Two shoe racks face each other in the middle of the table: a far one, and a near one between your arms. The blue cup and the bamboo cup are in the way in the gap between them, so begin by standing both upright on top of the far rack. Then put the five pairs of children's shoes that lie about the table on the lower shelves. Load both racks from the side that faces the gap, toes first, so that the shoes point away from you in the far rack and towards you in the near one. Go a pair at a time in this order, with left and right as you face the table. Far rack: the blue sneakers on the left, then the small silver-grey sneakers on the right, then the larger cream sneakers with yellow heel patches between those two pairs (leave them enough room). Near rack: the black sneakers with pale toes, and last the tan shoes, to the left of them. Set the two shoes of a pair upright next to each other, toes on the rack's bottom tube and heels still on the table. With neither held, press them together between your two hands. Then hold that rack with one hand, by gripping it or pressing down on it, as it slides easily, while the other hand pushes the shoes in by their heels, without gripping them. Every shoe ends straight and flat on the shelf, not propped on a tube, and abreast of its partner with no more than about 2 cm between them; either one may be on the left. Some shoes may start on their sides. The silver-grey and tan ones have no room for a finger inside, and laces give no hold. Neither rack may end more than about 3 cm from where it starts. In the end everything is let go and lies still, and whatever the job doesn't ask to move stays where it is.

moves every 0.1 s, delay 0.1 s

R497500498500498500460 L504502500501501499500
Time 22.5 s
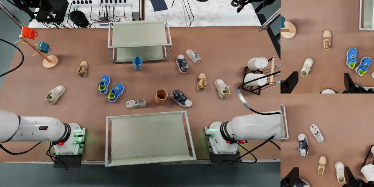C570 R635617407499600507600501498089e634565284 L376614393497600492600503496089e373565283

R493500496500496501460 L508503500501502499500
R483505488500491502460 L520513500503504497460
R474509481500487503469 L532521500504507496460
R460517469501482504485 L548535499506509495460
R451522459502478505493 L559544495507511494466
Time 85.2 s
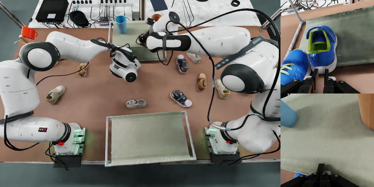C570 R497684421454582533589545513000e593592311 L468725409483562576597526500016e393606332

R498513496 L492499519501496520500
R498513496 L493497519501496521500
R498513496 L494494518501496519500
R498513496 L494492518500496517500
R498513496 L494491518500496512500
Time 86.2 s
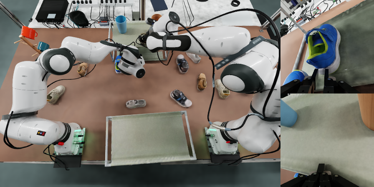C570 R497684421454582533589545513000e593592311 L466727422467554577586552501016e401617334

R498513496 L498488502
R498513496 L498489501
R498513496 L498486497
R498513496 L498484493
R498513496 L497482483
R498513496 L497480474
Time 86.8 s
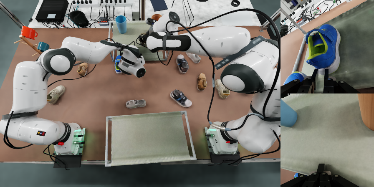C570 R497684421454582533589545513000e593592311 L467727422466554577586552501016e402617333

R498513496 L496480458
R498513496 L494479444
R498513496 L492479432
R498513496 L489479424502498501500e506453474
R498513496 L487478427503498501500e506454473
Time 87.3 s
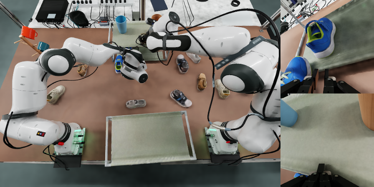C570 R497684421454582533589545513000e593592311 L470727405466556575585553499016e404613331

R498513496 L485476432504498501500
R498513496 L481476443505498497500
R498513496 L478478450504497494500
R498513496 L467482453502497486500
R498513496 L457485452501496479500
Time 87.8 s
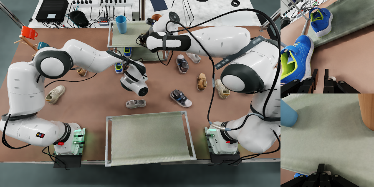C570 R497684421454582533589545513000e593592311 L471727386468557576587549499016e405605326

R498513496 L446489456499496470500
R498513496 L438490462498497466500
R498513496 L438490478499497468500
R498513497 L441492489499497473500
R498513497 L455491499500497482500
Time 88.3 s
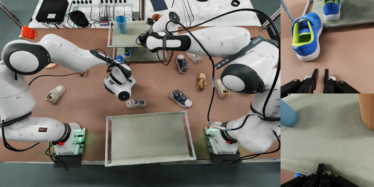C570 R497685421454582533589545513000e593592311 L458729374492570571600510501016e389592323

R498513497 L470490503501498489500
R498513497 L483488502503499494500e494482484
R498513497 L491487499504499497500
R498513497 L492486497504499498500
R498513497 L491486497504499499500
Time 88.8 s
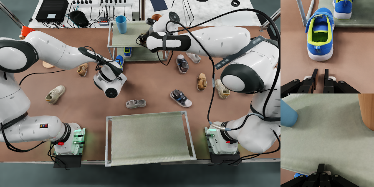C570 R497685421454582533589545513000e593592311 L453730375498572569600501502016e381589322

R498513497 L490486498504499499500
R498513497 L490486498504499499500
R498513497 L490486500505499499500
R498513497 L492485502505499500500
R498513497 L494486505504500500500
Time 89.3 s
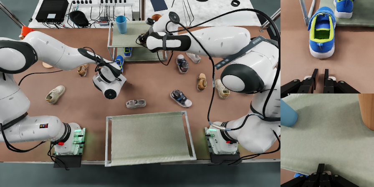C570 R497685421454582533589545513000e593592311 L451730373498571570600500503016e382587320

R498513497 L497489506
R498513497 L499494505
R498513497 L500499503
R498513497 L501504500
R498513497 L501505499
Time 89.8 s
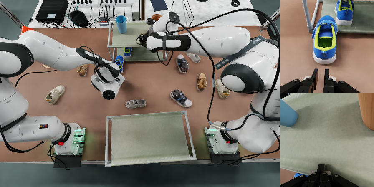C570 R497685421454582533589545513000e593592311 L450725375498569573600500503016e383584317

R498513497 L502505499
R498513497 L502505499
R498513497 L502505499
R498513497 L502505499
R498513497 L502505500
R498513497 L502504500
R498513497 L502504500
R498513497 L502503501
R498513497 L502501502
R498513497 L501500503
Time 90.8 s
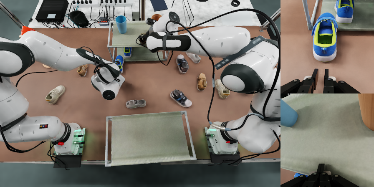C570 R497685421454582533589545513000e593592311 L450727374498570572600500503016e383585318

R498513497 L501499504
R498513497 L500499503
R498513497 L500499502
R498513497
R498513497
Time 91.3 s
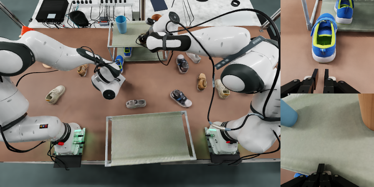C570 R497685421454582533589545513000e593592311 L451727375498570572600500503016e382585318

R498513497
R498513497
R498513497 L500502503
R498513497 L500504505
R498513497 L500507509
R498513497 L500510512
R498513497 L500510515
R498513497 L501509516
R498513497 L501505517
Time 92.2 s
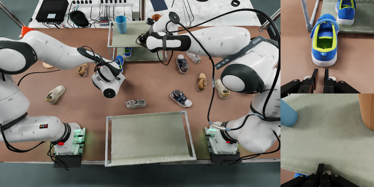C570 R497685421454582533589545513000e593592311 L450729379498569572600499504016e382587320

R498513497 L502501517
R498513497 L502498518
R498513497 L501497518500502501500
R498513497 L500496519
R498513497 L500497519
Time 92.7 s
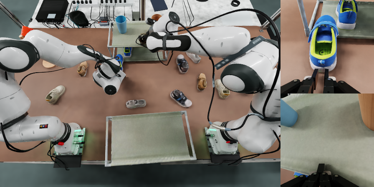C570 R497685421454582533589545513000e593592311 L450729385497568573600499504016e381589323

R498513497 L500497520500502501500
R498513497 L500496520
R498513497 L501495516
R498513497 L501493513
R498513497 L501495508
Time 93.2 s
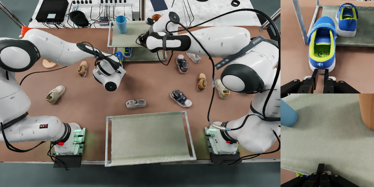C570 R497685421454582533589545513000e593592311 L450727391497567574600500504016e381590323

R498513497 L500496505
R498513497 L500498502
R498513497 L500498501
R498513497 L500498501
R498513497 L500498501
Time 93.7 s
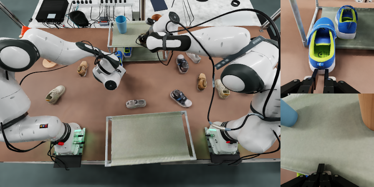C570 R497685421454582533589545513000e593592311 L450727392497567574600500504016e381590323

R498513497 L499498501
R498513497 L499498501
R498513497 L499498500
R498513497 L500498499
R498513497 L500498499
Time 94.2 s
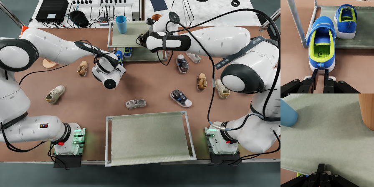C570 R497685421454582533589545513000e593592311 L450727393498568573600500502016e380590323

R498513497 L500498498
R498513497 L500498498
R498513497 L499496501
R498513497 L498494503
R498513497 L497491508501500500500
R498513497 L496489512
R498513497 L495490516
R498513497 L495493518502500500500
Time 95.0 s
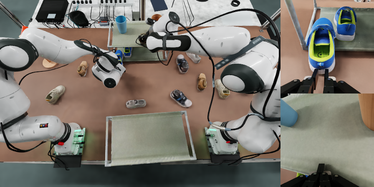C570 R497685421454582533588545513000e593592311 L450725395499568573600500502016e379590323

R498513497 L495497519
R498513497 L495501519
R498513497 L496505520502500500500
R498513497 L497508521
R498513497 L498510519501501501500
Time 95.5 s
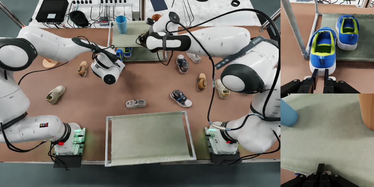C570 R497685421454582533588545513000e593592311 L449723402498566575600500503016e378590324

R498513497 L500513516501502503500
R498513497 L502514511
R498513497 L503513507
R498513497 L503512504
R498513497 L503512503
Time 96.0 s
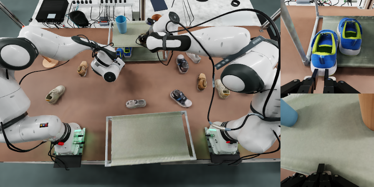C570 R497685421454582533588545513000e593592311 L448723406496566575600502503016e378592325

R498513497 L503511502
R498513497 L503511502
R498513497 L503511502
R498513497 L502509502
R498513497 L501506502
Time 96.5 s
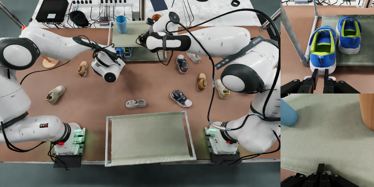C570 R497684421454582533588545513000e593592311 L448725406497566575600503501016e378593326

R498513497 L500503502
R498513497 L499500502
R498513497497499499500 L499497502
R498513497497499499500 L499496502
R498513497497499499500 L499496502
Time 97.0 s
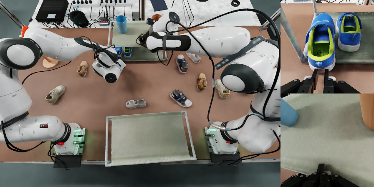C570 R497684421454582533588545513000e593592311 L449727406497566575600503501016e379594327

R498513497497499499500 L499496502
R498513497497499499500 L498496502
R498513496497499499500 L498497501
R498513496497499499500 L499497500
R498513496497499499500 L499498499
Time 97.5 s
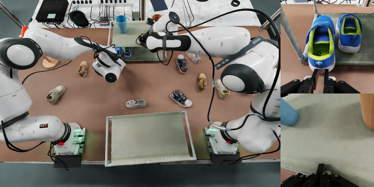C570 R497684421454582533588545513000e593592311 L449726407497566575600503502016e379594327

R498513496497499499500 L499498499
R498513496497499499500 L496498501
R498513496497499499500 L494498502
R498513496497499499500 L492498506500501503500
R498513496497499499500 L491498510500501506500
R498513496497499499500 L490498514501501511500
R498513497497499499500 L491498517500501515500
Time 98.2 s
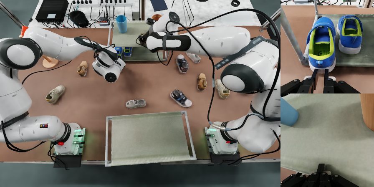C570 R497684421454582533588545513000e593592311 L448725408496564576600504502016e379595327

R498513497 L494500517500500517500
R498513497 L497503515498500518500
R498513497 L501505513497500517500
R498513497 L503506512496500517500
R498513497 L503507513496500514500
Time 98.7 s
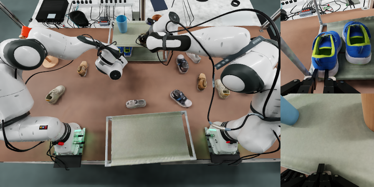C570 R497685421454582533588545513000e593592311 L445723417484559579597524502016e383597328

R498513497 L503507513496500510500
R498513497 L503508513496499506500
R498513497 L502508513495499504500
R498513497 L502508512495499503500
R498513497 L503508510495499503500
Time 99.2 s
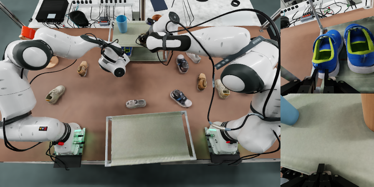C570 R497685421454582533588545513000e593592311 L445723424480556580595531502016e385600330

R498513497 L504508504495500503500
R498513497 L505508499495500502500
R498513497 L505508495494500502500
R498513497 L505507494495500502500
R498513497 L505505490495500502500
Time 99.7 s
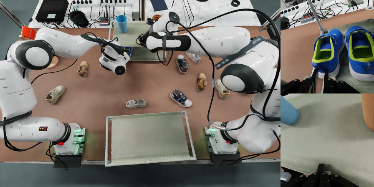C570 R497685421454582533588545513000e593592311 L445723427479556580595531503016e386602331

R498513497 L505503487495500502500
R499513497 L504499481495500502500
R499513497 L503496475496500502500
R499513497 L501495467496501502500
R499513497 L499494459497501502500
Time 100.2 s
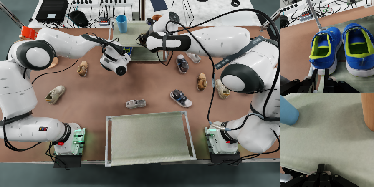C570 R497685421454582533588545513000e593592311 L447724424479558579595531502016e386602331

R499513497 L495492461
R499513497 L493489465
R499513497 L492488473
R499513497 L492488480
R499513497 L492489484
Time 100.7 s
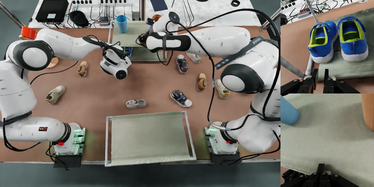C570 R497685421454582533588545513000e593592311 L448725416480559578595533499016e387599329

R499513497 L493490486
R499513497 L493491486
R499513497 L493492486
R499513497 L494491488
R499513497 L496493491
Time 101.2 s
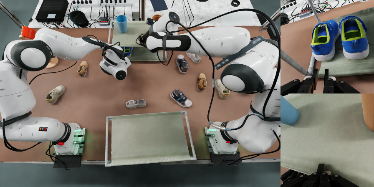C570 R497685421454582533588545513000e593592311 L447724414479559578594533500016e387598328

R499513497 L497495495
R499513497 L498499498
R499513497 L499502501
R499513497 L500504502
R499513497 L501504502
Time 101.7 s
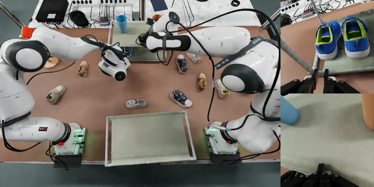C570 R497685421454582533588545513000e593592311 L446721412479559578594533501016e387595326

R499513497 L502504502
R499513497 L503504501
R499513497 L503504501
R499513497 L503504501
R499513497 L503504501
R499513497 L502504501
R499513497 L502504502
R499513497 L502503502
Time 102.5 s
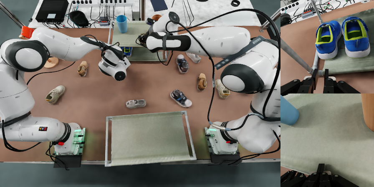C570 R497685421454582533588545513000e593592311 L446722412479559578594533501016e386595326

R499513497 L502501503
R499513497 L502500503
R499513497 L502499503
R499513497 L501499502
R499513497
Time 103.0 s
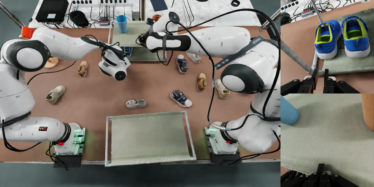C570 R497685421454582533588545513000e593592311 L446722413479560577595532501016e386596327

R499513497
R499513497
R499508498 L500499495
R499504499 L500499490
R499497500 L499496477
R499491501 L498494465
R499479498 L496491460499500502540
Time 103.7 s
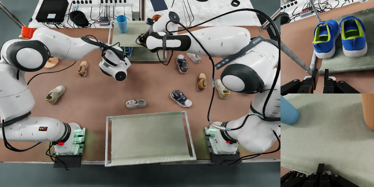C570 R497685421454582532588545513000e593592311 L448723411480560577595532500016e387595326

R499467496 L492486461499500503540
R500460492 L494480461495502507540
R501453490 L496477461492505511540
R512453482502500498540 L505474453486510516540
R526457474502500496540 L513474446482514518535
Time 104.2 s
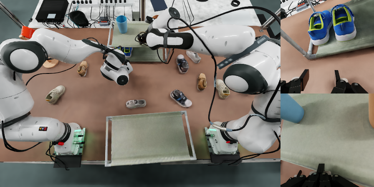C570 R495679418453583529588545514001e594589309 L451722397478566572592538493060e388592324

R551466471502499493540 L523475437477518520523
R572473471502497491540 L529476431474521521511
R590480477503496490540 L534478427473524521500
R600485481503494490540 L536480427473525520500
R603491487503494490536 L539482429472525520500
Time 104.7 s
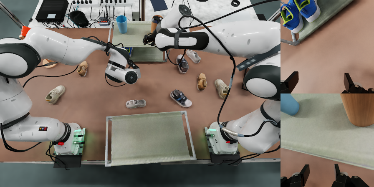C570 R516675409460587528591536520066e604578300 L466716369476584548572549451089e391587318

R603494490503493490523 L542485430472526519500e526504494
R599498494503493490510 L547490430470526517500e532514501
R596500497503493490500 L551495428469526516500
R594502500503493491500 L552500429468526514500
R592503502502493491500 L552504430468525513500
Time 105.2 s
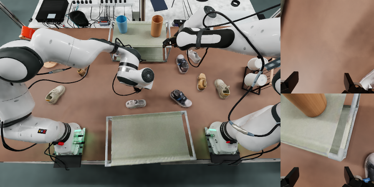C570 R553681408469592526593523528089e616571294 L484709342471592524538535414089e399590317

R591505504502492491500 L547507437469522510500
R590507506502492492500 L542509443472519509500
R588510508502492492500 L533510454477515507500
R587512509502493492500 L526510462481512506500
R584516511502493492500 L518509472487507505500
